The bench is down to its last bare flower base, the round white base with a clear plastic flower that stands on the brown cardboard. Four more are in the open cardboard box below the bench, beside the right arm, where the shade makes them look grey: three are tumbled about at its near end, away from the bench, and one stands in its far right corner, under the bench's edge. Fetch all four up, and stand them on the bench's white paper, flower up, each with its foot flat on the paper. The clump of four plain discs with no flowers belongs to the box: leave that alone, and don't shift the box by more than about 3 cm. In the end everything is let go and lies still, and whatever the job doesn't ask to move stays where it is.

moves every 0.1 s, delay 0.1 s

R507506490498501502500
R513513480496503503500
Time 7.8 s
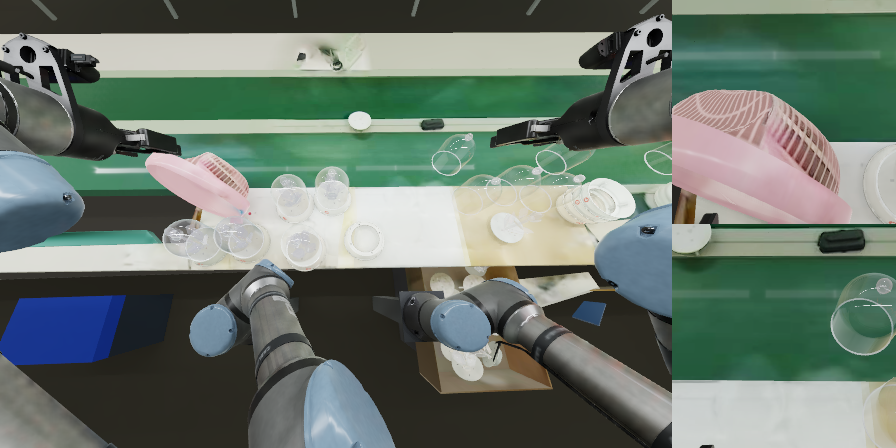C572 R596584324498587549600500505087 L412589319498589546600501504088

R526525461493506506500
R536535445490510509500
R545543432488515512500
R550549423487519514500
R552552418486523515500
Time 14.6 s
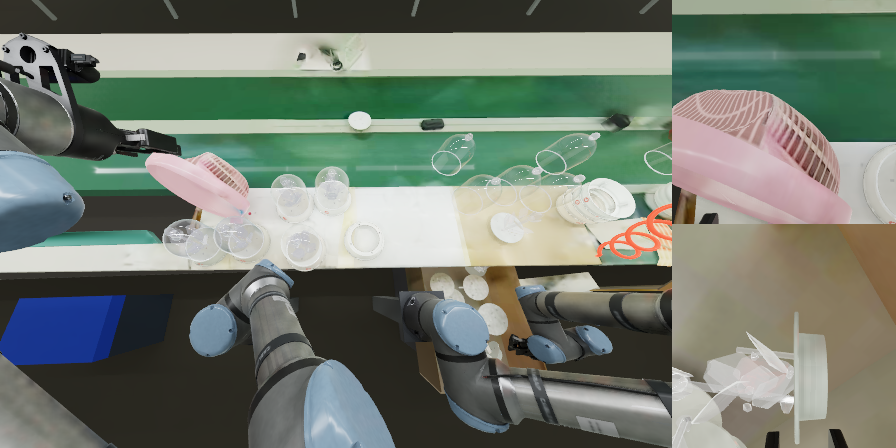C572 R696742191496594467584486448027 L412589319498589546600501504088

R494558481
R495554483
R496543486
R497534488
R497524491500500500472
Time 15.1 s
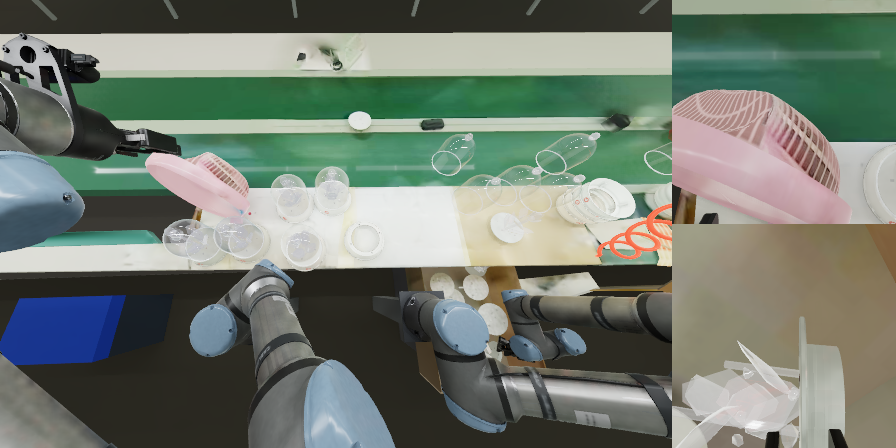C572 R695759186496594467584485448027 L412589319498589546600501504088

R498517493500500500472
R498510495500500500472
R499506497
R499503498500500500483
R499501499500501500495
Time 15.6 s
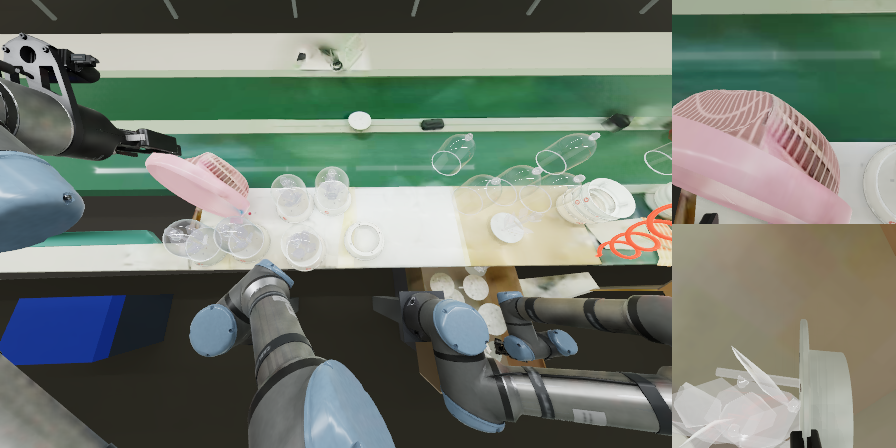C572 R695763185497594467584485449004 L412589319498589546600501504088

R499501499
R498501499
R498501499
R498501499
R498501499
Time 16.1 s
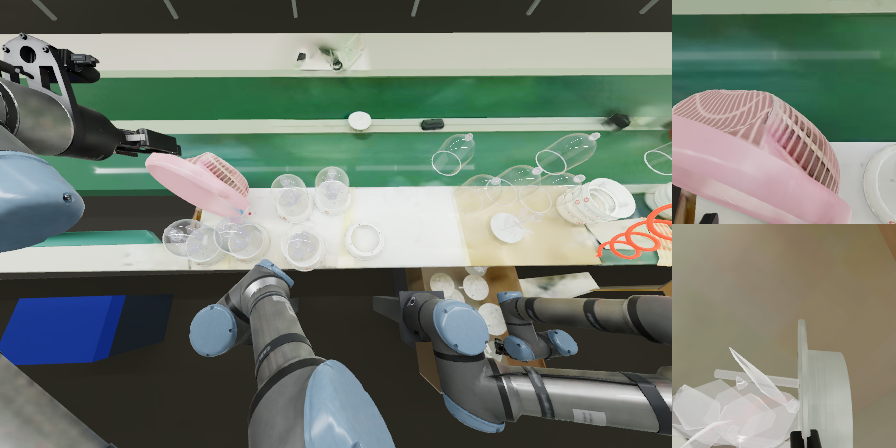C572 R695763185497594467584485448004 L412589319498589546600501504088

R498501499
R498501499
R498501499
R498501499
R500491500
R501481501
R502467502
R505455503
R506445504
R507438504
R507434505
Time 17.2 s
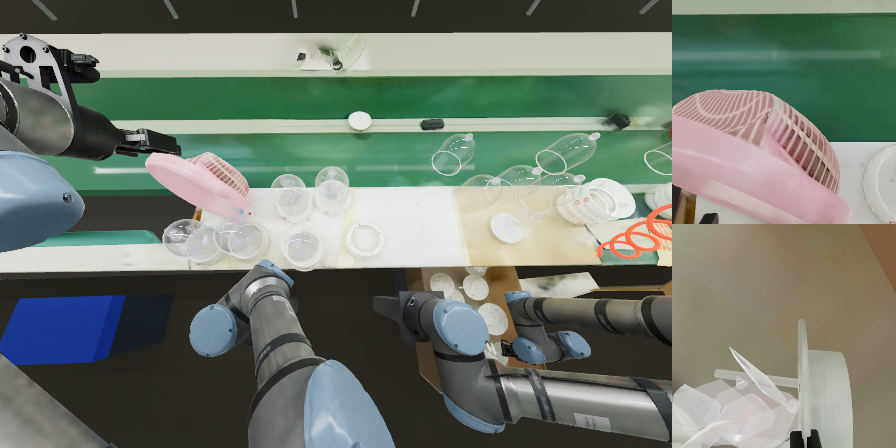C572 R696753185496594467584485448004 L412589319498589546600501504088

R507433505
R506441504
R505450504
R503465503
R502478502
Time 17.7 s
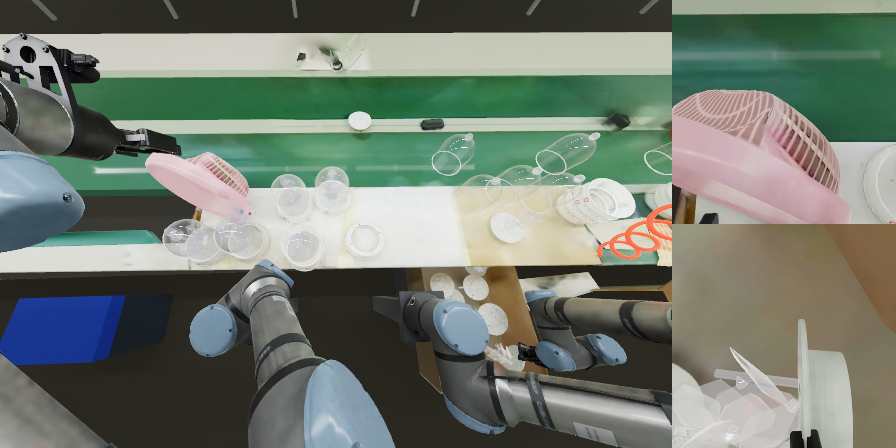C572 R699734186496594467584485448004 L412589319498589546600501504088

R500488501
R500494501
R499497500
hold
hold
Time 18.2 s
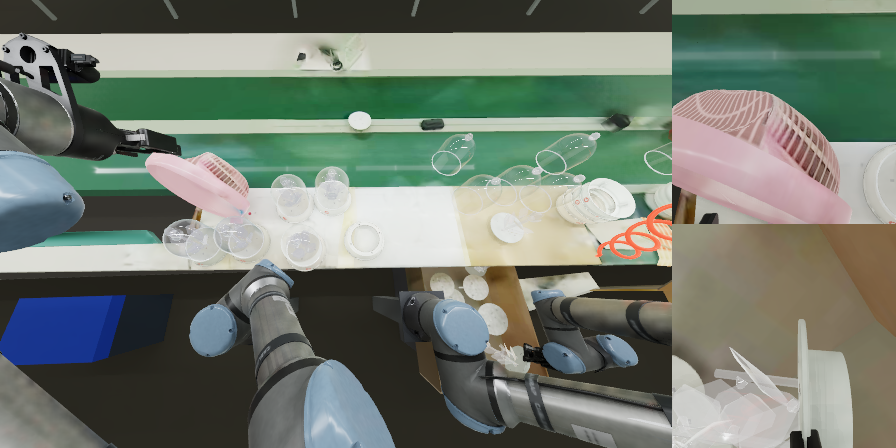C572 R699731187496594467584485448004 L412589319498589546600501504088

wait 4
R495493502499497504495
R489485504498494507495
R477471508496489514495
R468459512495484520495
R460449516495481524495
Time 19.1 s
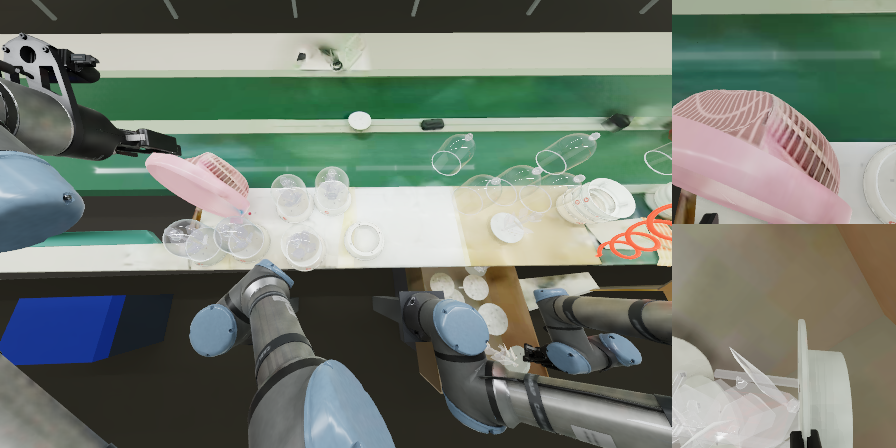C572 R695727188491593465588490453004 L412589319498589546600501504088

R455442520495480527495
R452438525496480527495
R449435529498482528495
R446434540502485527495
R443434549505488527495
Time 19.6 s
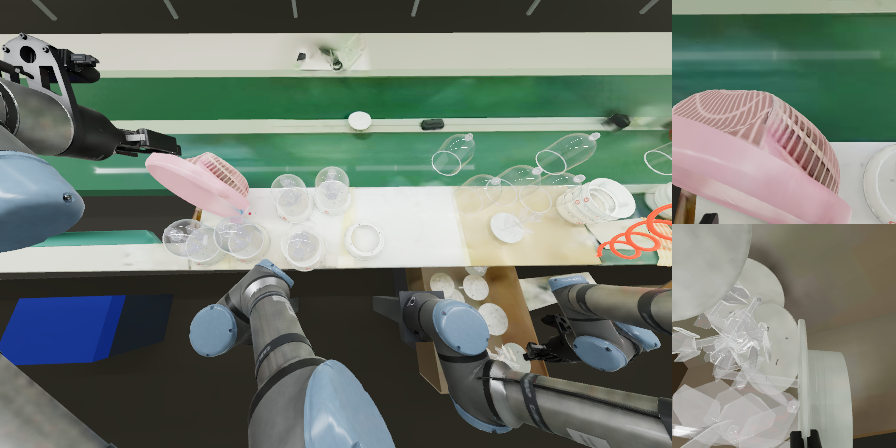C572 R681709195474586457595514471004 L412589319498589546600501504088

R441437563511493525495
R440439573514497524495
R440442582518501522495
R441445587519505520495
R441447591521507519495
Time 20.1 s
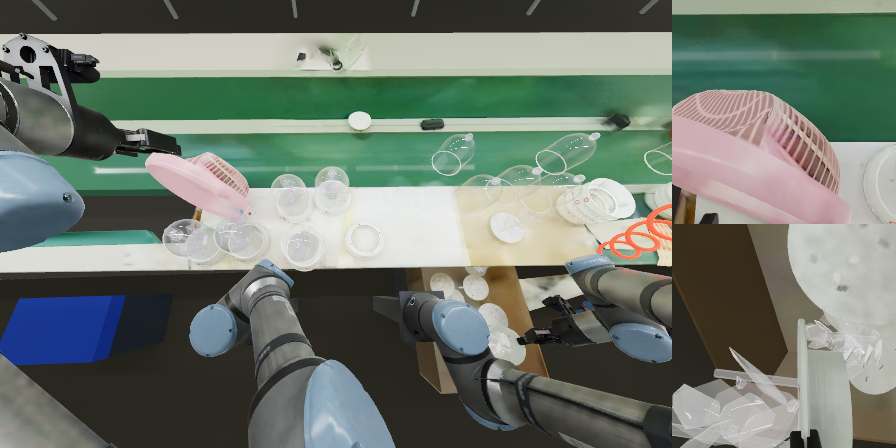C572 R665693212456582464590539479004 L412589319498589546600501504088

R442448593521509518495
R442448594521510518495
R442448594520511518495
R440449593519511519495
R438451593519511519495
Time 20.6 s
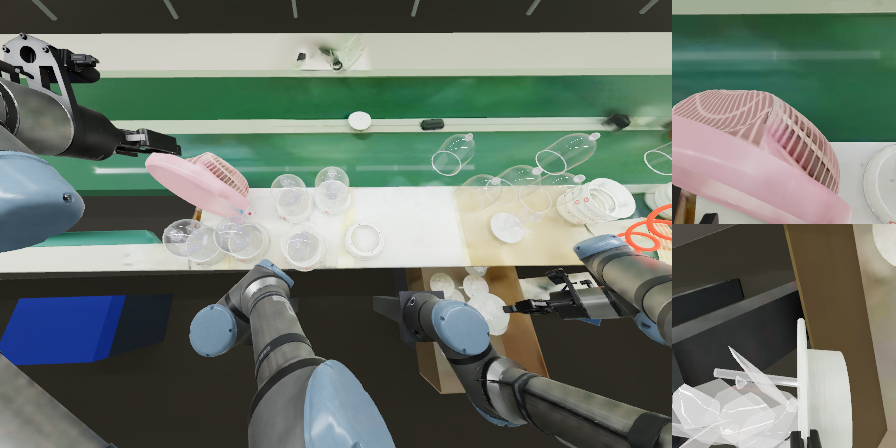C572 R644676242436576489577562482004 L412589319498589546600501504088

R432455589517510520495
R426460586515509521495
R418467580513507522495
R412473576511505522495
R407479571510502523495
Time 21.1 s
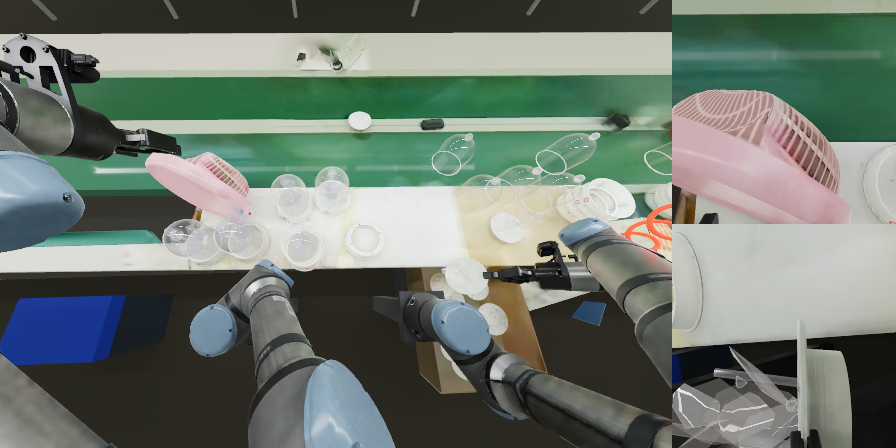C572 R622664268421561507560579487004 L412589319498589546600501504088

R403484568509500523495
R403495563508498523495
R404506558507497522495
R426523543505497517495
R447537529503498512495
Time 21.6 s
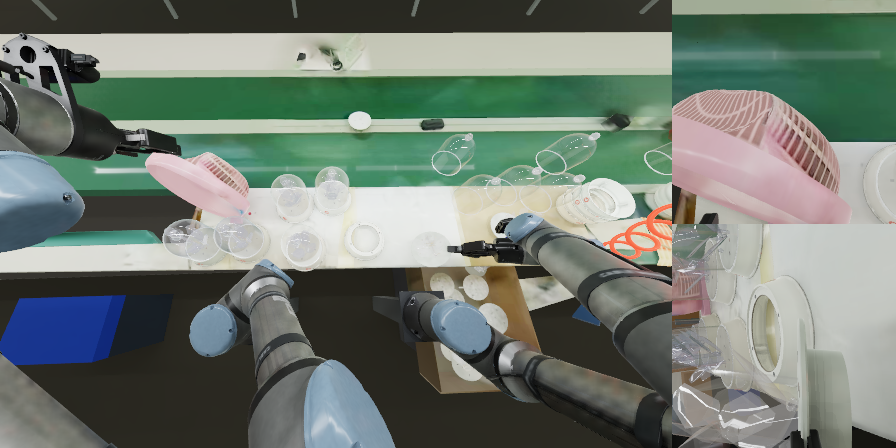C572 R593662287409540510540592495004 L412589319498589546600501504088

R468540516502498507495
R483539508501499504495
R491533503
R496528501
R498520500
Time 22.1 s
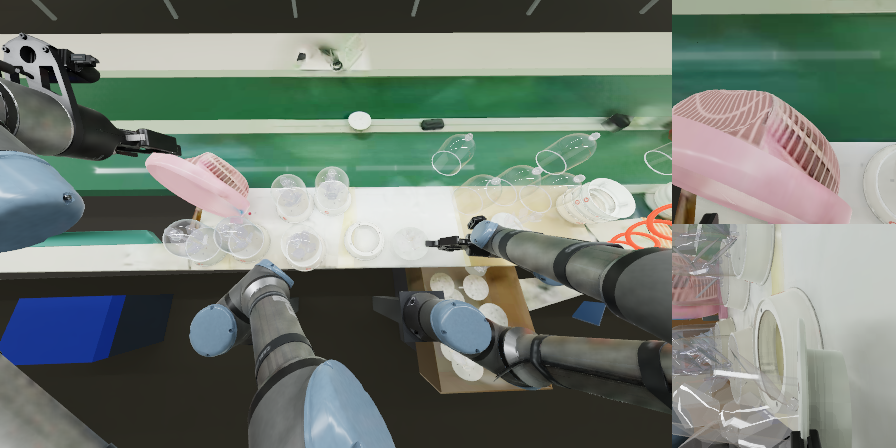C572 R586673290407534510534594496004 L412589319498589546600501504088

R499513500
R500507500500500500540
R501504500500500500540
R501502500500500500540
R501501500500500500540
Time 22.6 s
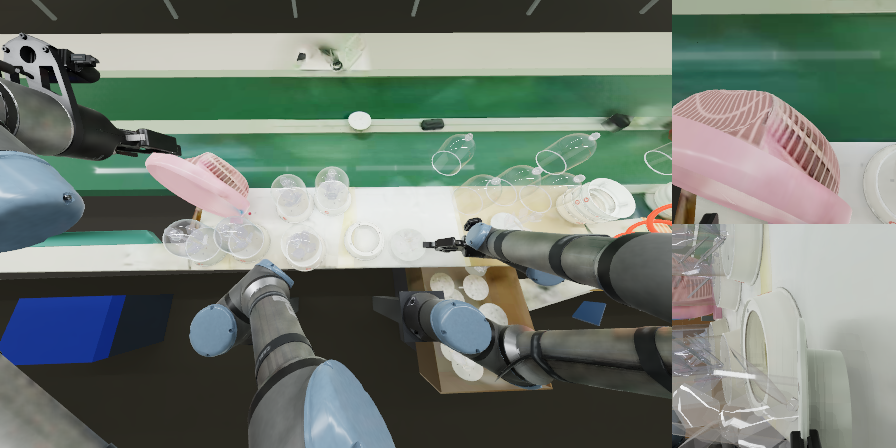C572 R585676290406534510534594497013 L412589319498589546600501504088

R501500500500500500540
R501500500500500500529
R500500500500500500515
R500499500500500500513
R500499500500500500507
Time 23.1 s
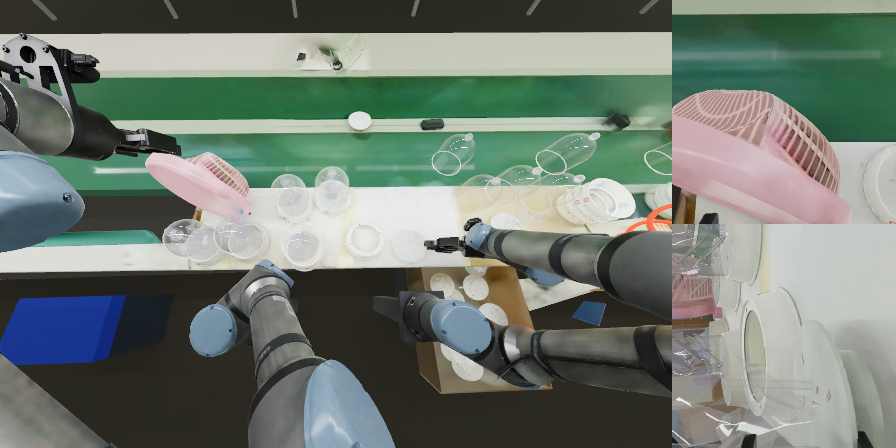C572 R586676290406534510534594497053 L412589319498589546600501504088

hold
hold
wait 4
R505499500
R511497499
R518494498
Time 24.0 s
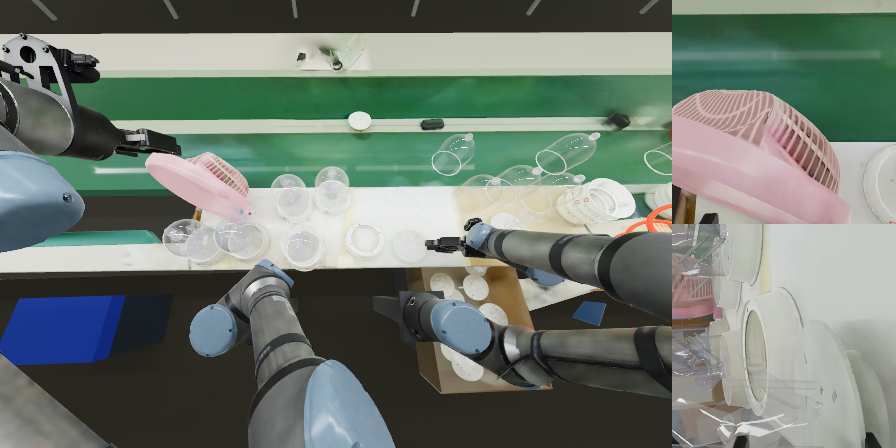C572 R586676290406534510534594497057 L412589319498589546600501504088

R523492497
R532488496
R539486495
R549486480491505501500
R557487465482511503500
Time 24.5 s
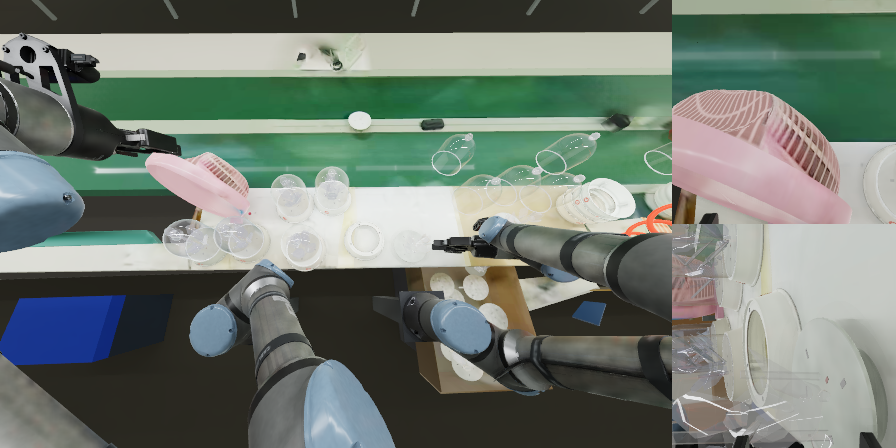C572 R595673289406534510534594496057 L412589319498589546600501504088

R557496451470515504500
R555504441460518504500
R550512437453518504500
R546519436448518504500
R543523437446518504500
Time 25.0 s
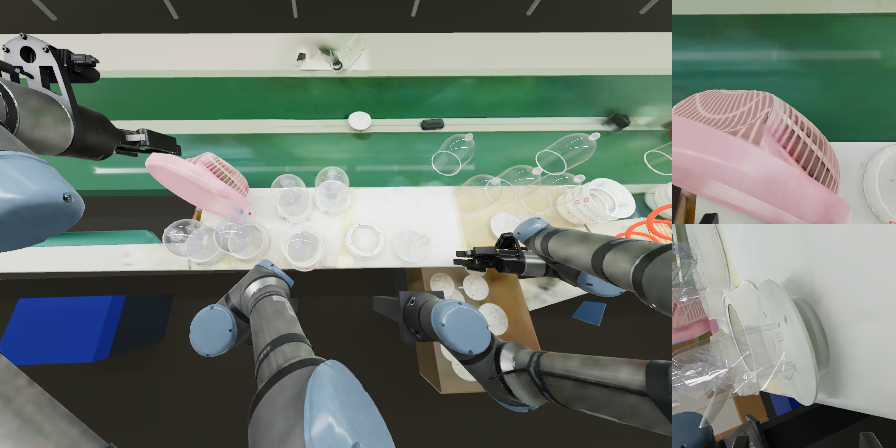C572 R611673276407536512529588463057 L412589319498589546600501504088

R541527438444517503500
R540529438444517502494
R539530439444517502494
R539531439444517501491
R539532439444517500491
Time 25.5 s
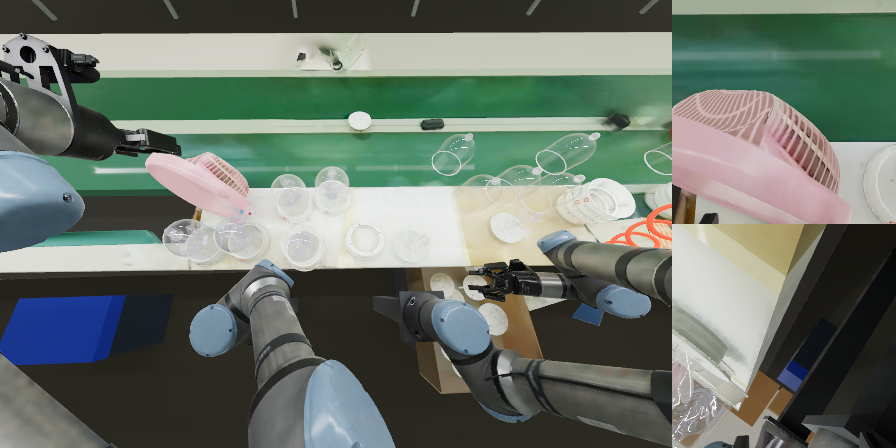C572 R625681257409541506515548414054 L412589319498589546600501504088

R539533439444518499492
R539533439444518498494
R539534439444518497493
R539534439444518497494
R540535438444519496493
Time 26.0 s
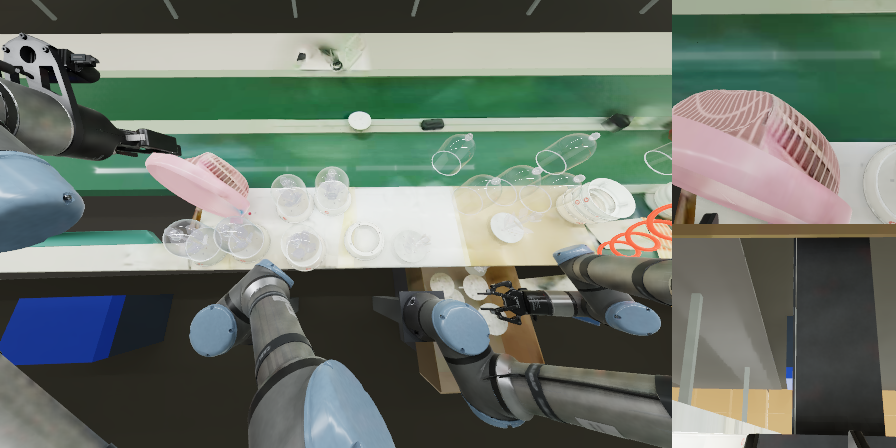C572 R637691239411545498498492400046 L412589319498589546600501504088

R540535438444519495494
R540535438445519493493
R540536438445519492494
R541536438446520490493
R541537438446520489494
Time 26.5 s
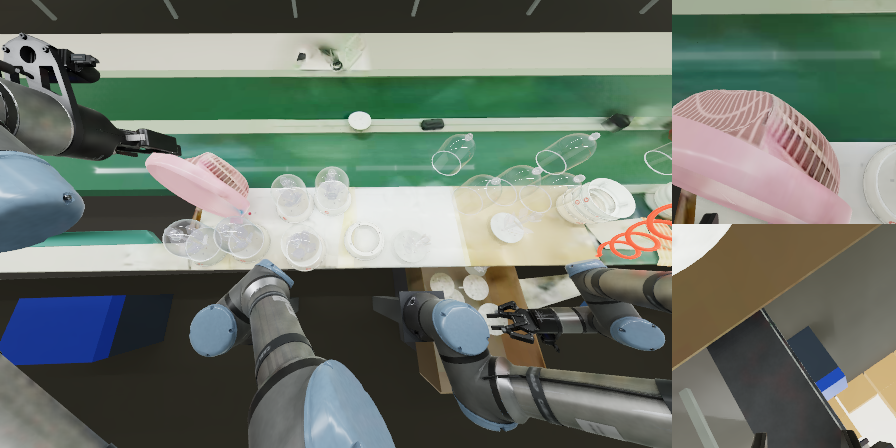C572 R648700223413548489480444420039 L412589319498589546600501504088

R542540438446521488493
R543542439447521487494
R544548439448522485493
R546553440449523484494
R548560441450524482500
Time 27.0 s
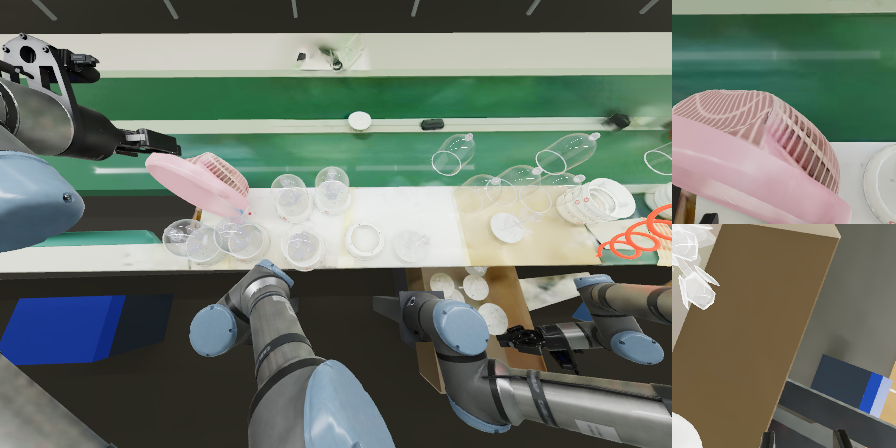C572 R662712205417551480456416467031 L412589319498589546600501504088

R549566442450525480500
R550571444452525479500
R551575445453526477500
R547572450458524478500
R544567454462523479500
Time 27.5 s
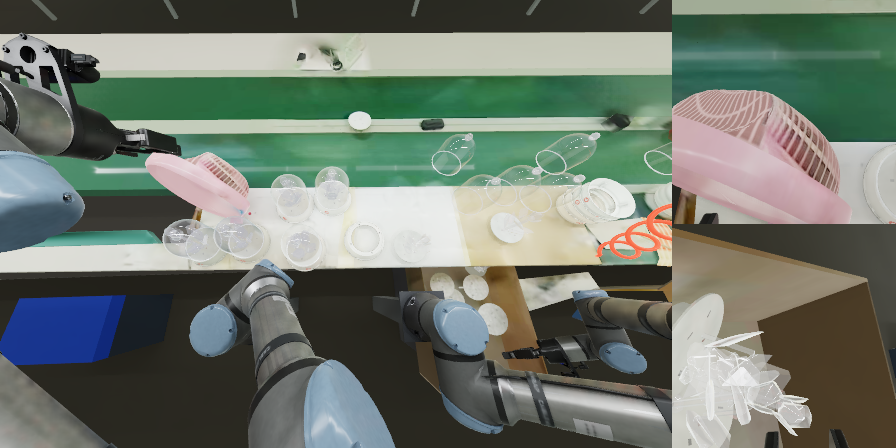C572 R677731188423558473437426522028 L412589319498589546600501504088

R535555463470519483500
R528544470476515486500
R518530480484510491500
R510519488490506494500
R505511494495503497500
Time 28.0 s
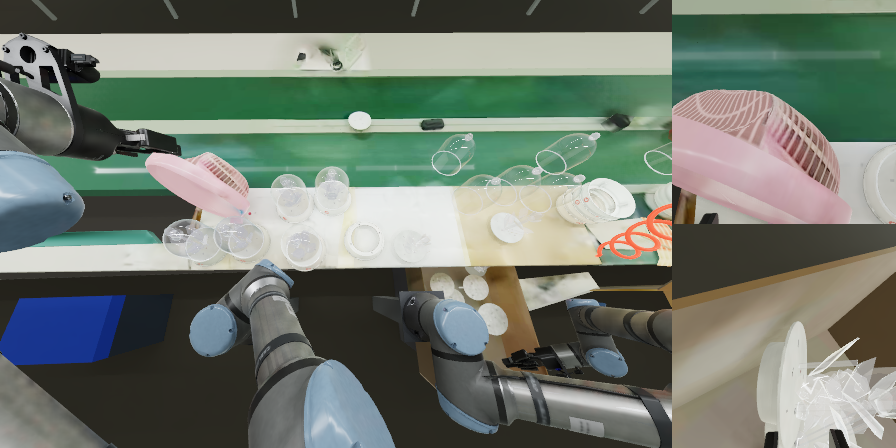C572 R689747177429562468432450554028 L412589319498589546600501504088

R502506497497502499500
R500504499
R499503499
R499502499
hold
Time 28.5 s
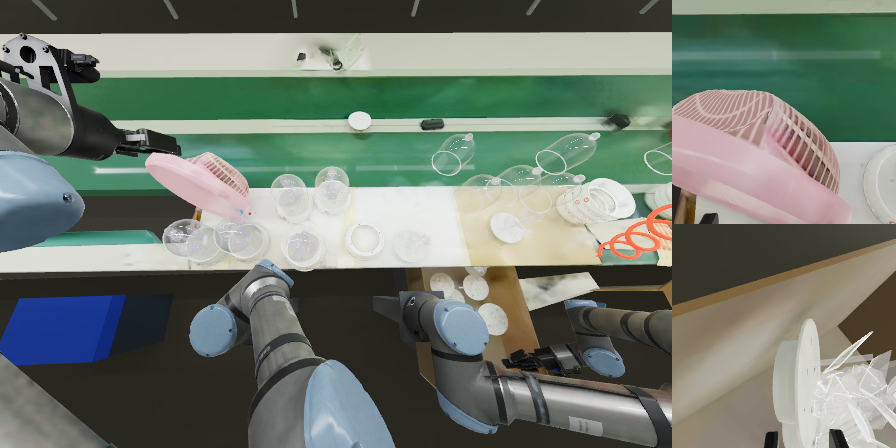C572 R689748177429563468433452557028 L412589319498589546600501504088

hold
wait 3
R490508497502500498500
R479517493504500497500
R466529488504500497500
R456538484504500497500
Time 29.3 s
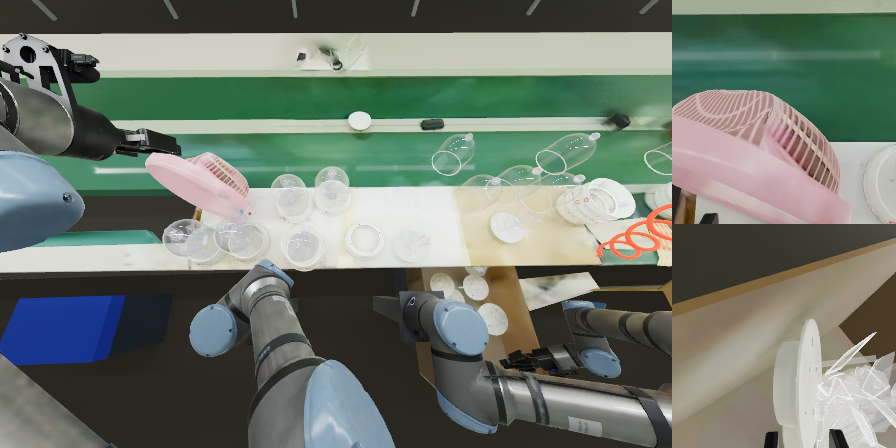C572 R686751175429564469432452556028 L412589319498589546600501504088

R457539485503500498500
R460536486
R468529489
R474523491
R482516493500500500471
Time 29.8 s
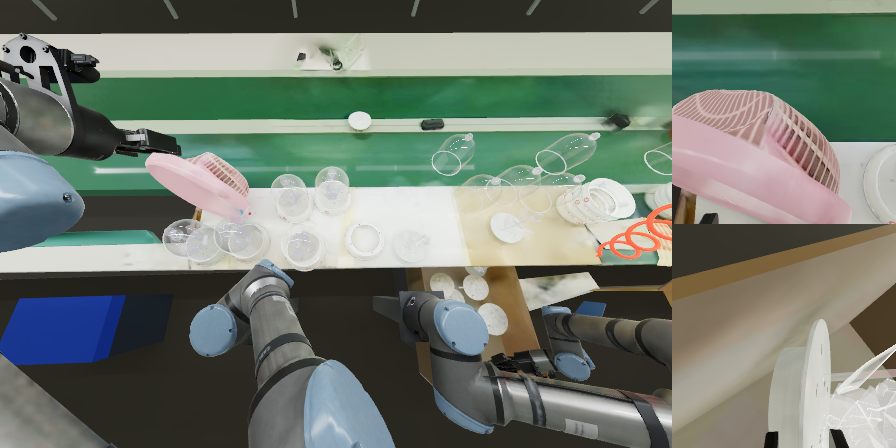C572 R676761171430566471432452555028 L412589319498589546600501504088

R487511495500500500471
R492507497500500500471
R495504498
R497502499500500500482
R498501500500500500493
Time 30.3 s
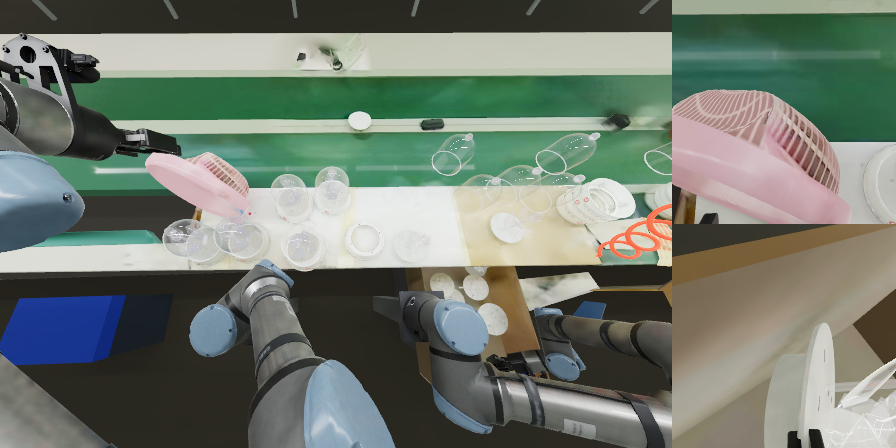C572 R672764170431566471431452555007 L412589319498589546600501504088

R498501500499500500493
R498500500499500500493
hold
R500491505
R502483510
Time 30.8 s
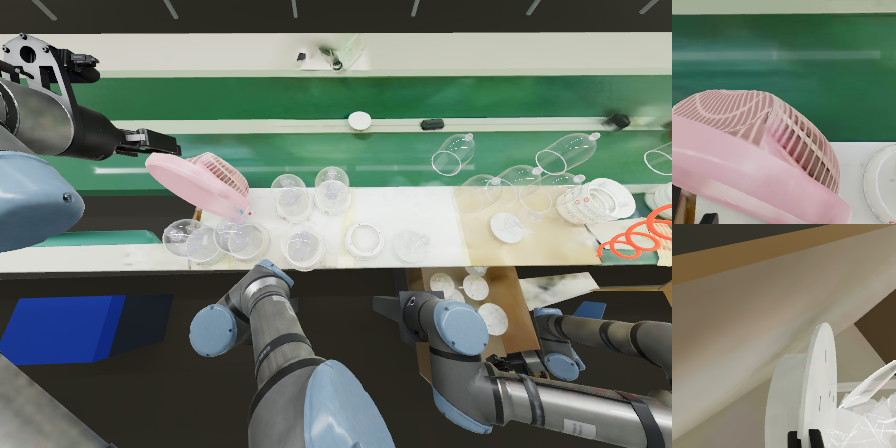C572 R672764170431566471431452555007 L412589319498589546600501504088

R505473516
R509465521
R510461524
R511458525500500500495
R511457526500500500495
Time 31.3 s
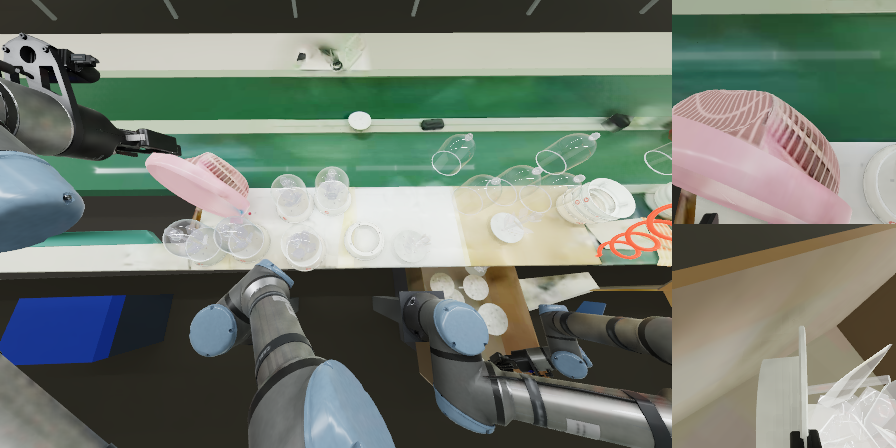C572 R673757174430565470432452555004 L412589319498589546600501504088

R511457526500500500495
R510456526
R510456526
R509460524
R508464522
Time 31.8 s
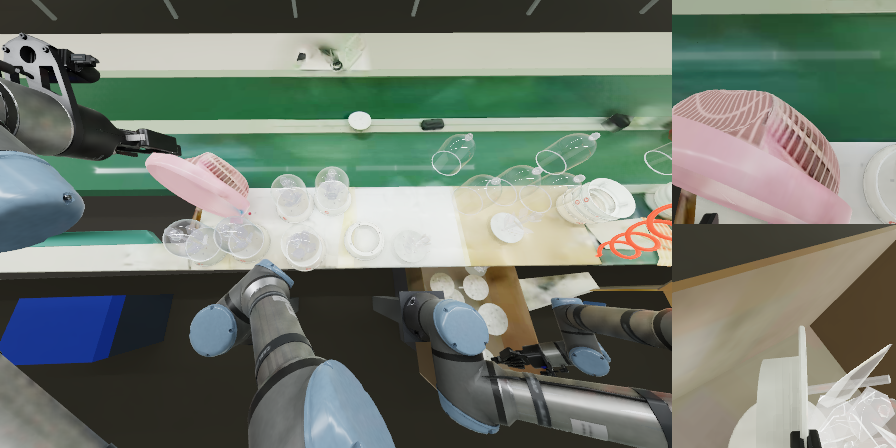C572 R676745181430565470432452555004 L412589319498589546600501504088

R506474516
R504483511
R503490507
R502494504
R501497503
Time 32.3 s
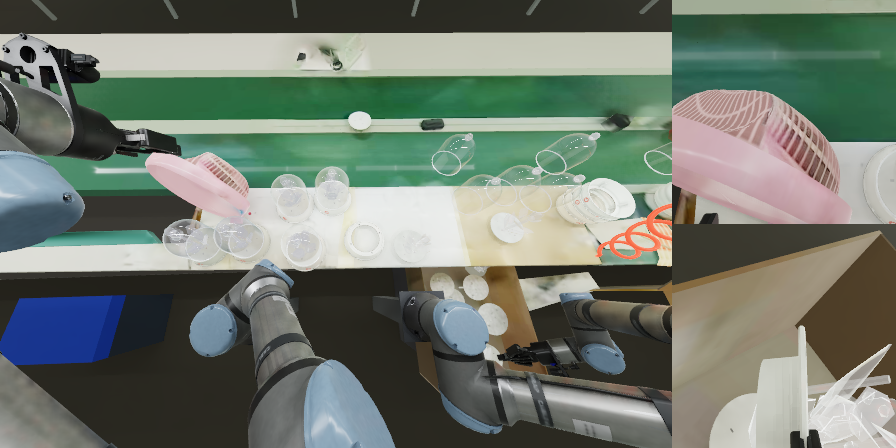C572 R677737186430565470432452555004 L412589319498589546600501504088

R501499501
hold
hold
hold
hold
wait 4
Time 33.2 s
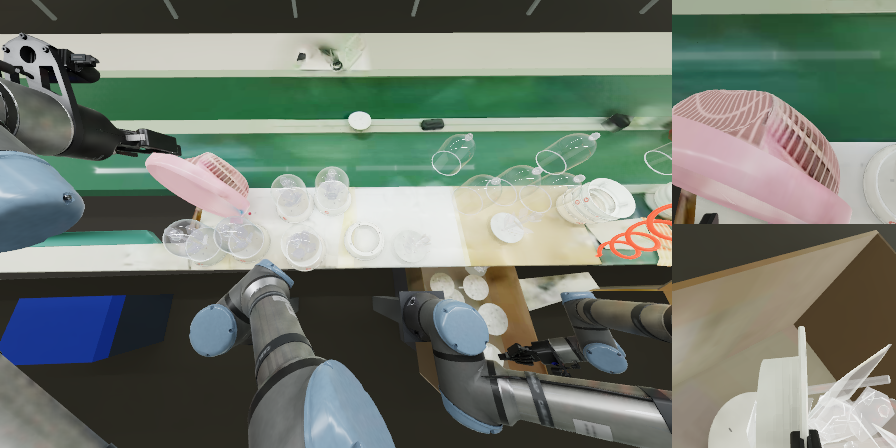C572 R677737186431565470431452555004 L412589319498589546600501504088

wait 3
R508491498498498498496
R516483497495496495496
R530467495492493491496
R541453495488490488496
R542434505489488488496
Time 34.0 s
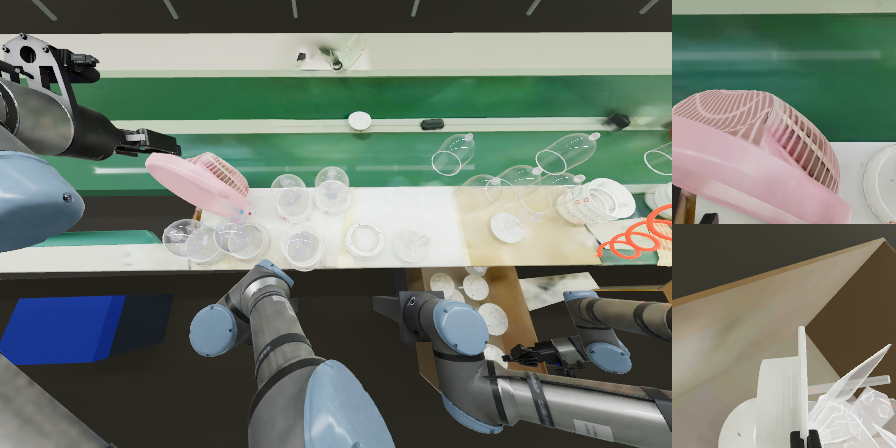C572 R682732185435567465427458554004 L412589319498589546600501504088

R540418514490486489496
R518412534498487496496
R497410550505489502496
R474418565513493509496
R457427575518497514496
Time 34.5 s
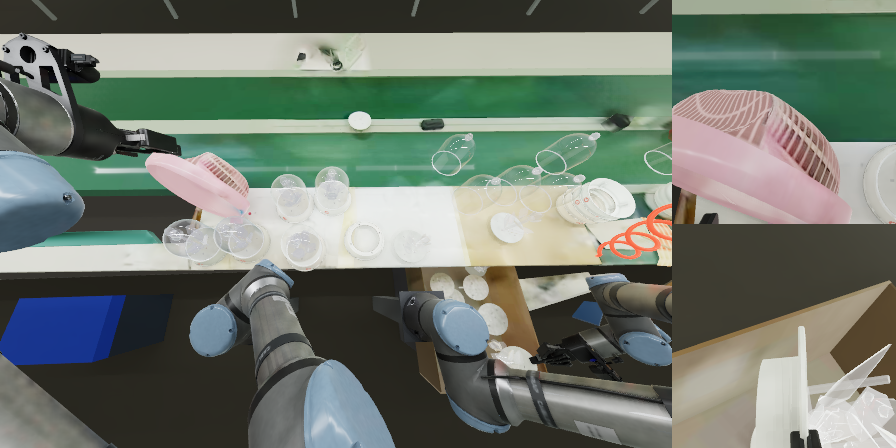C572 R689708193444569455419464546004 L412589319498589546600501504088

R446436583522501517496
R439442587524503518496
R436446591526506518496
R435449592527508518496
R436450594527510517496
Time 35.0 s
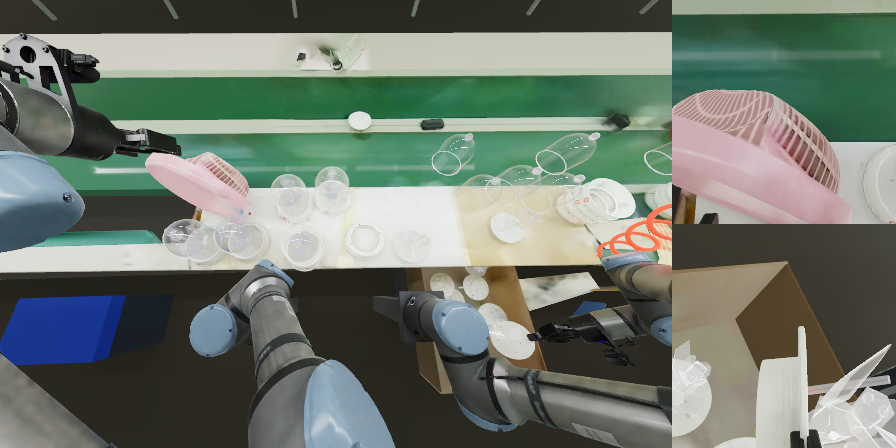C572 R671690218431566472428440536004 L412589319498589546600501504088

R436451594526511517496
R437451595526512516496
R438451596525513516496
R439453597523515514496
R440454598521517514496
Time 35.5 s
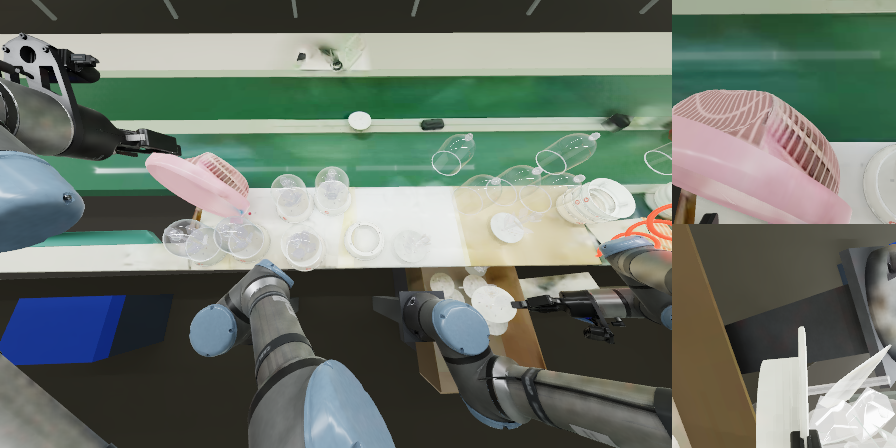C572 R652676246418557498445421525004 L412589319498589546600501504088

R440457599519518513496
R440460600518519513496
R436470597517517513496
R433478594516515513496
R440501572513509510496
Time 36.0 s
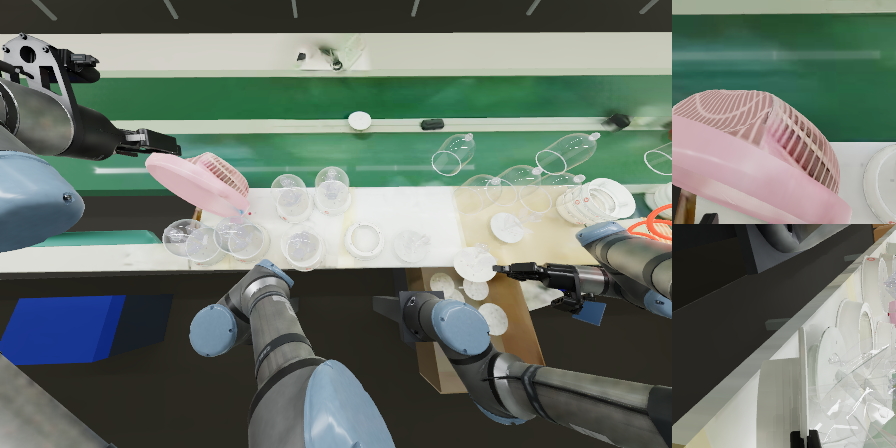C572 R633665275413543524461410518004 L412589319498589546600501504088

R447521552510504508496
R463532531507501505496
R476537516504499503496
R486534508
R492530504
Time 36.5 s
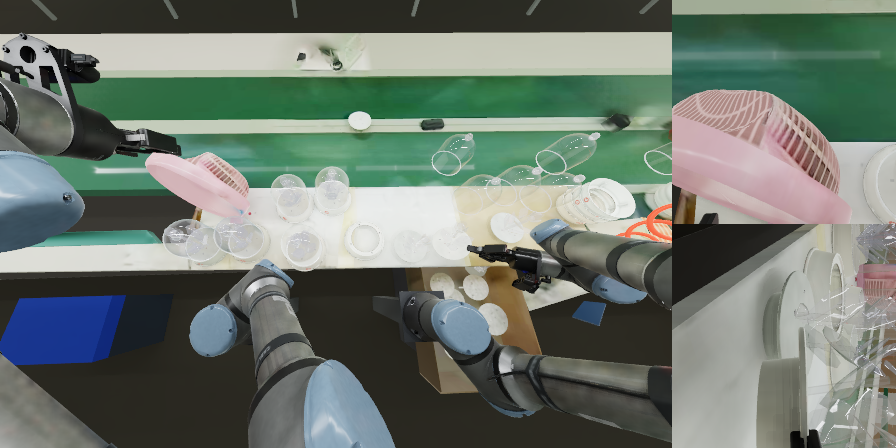C572 R620672287411535530467406511004 L412589319498589546600501504088

R496522502
R497515501
R499508500500500500540
R500504500500500500540
R500501500500500500540
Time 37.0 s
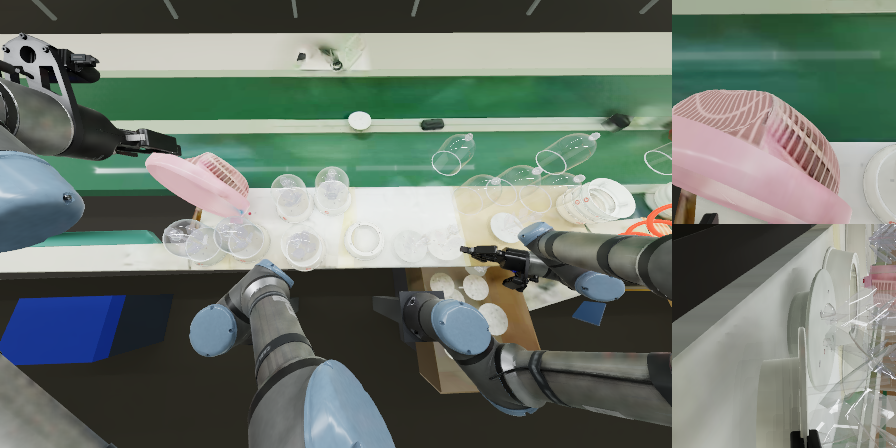C572 R620677287411534530467406511004 L412589319498589546600501504088

R500500500500500500540
R500500500500500500540
R500500500500500500529
R500500500500500500515
R500500500500500500514
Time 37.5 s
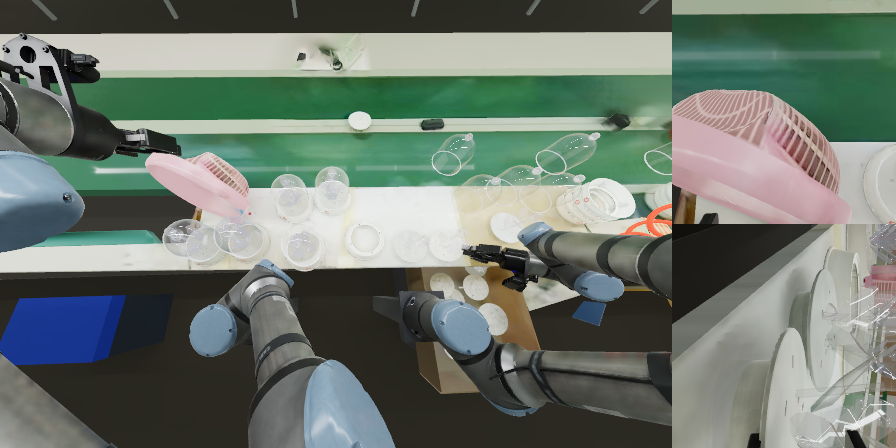C572 R620678287411534530468406511050 L412589319498589546600501504088

R500500500500500500508
hold
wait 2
R508497497
R517493493
R531488489
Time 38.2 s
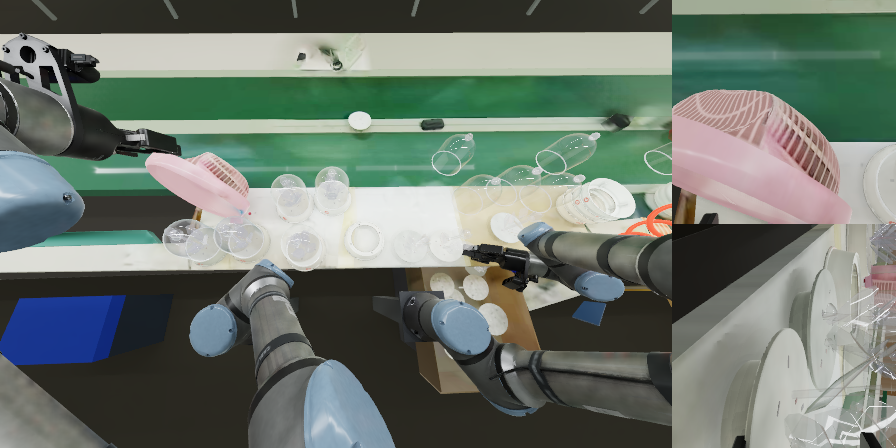C572 R621677287411534530467406511058 L412589319498589546600501504088

R542483485
R555487469497503499500
R564491454493505497500
R560509435485509495500
R553526420477512493500
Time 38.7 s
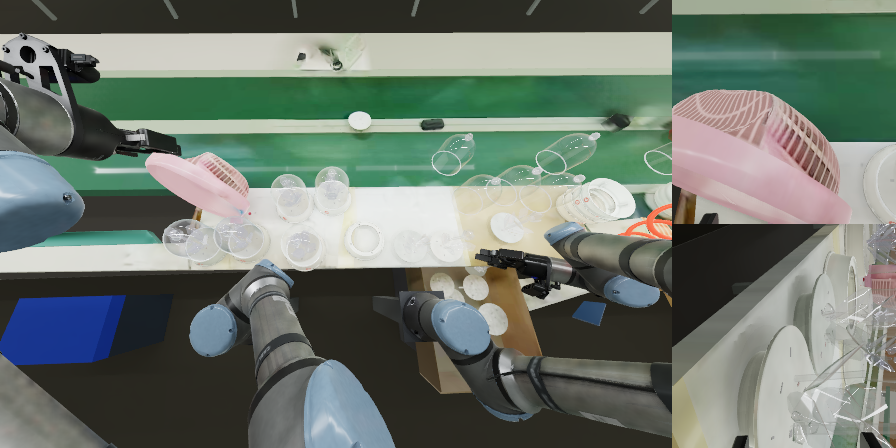C572 R636674279412537531466407515058 L412589319498589546600501504088

R542542410470515491500
R533553405466517490500
R527560402463520489500
R523563401461523489500
R521565400460526489500
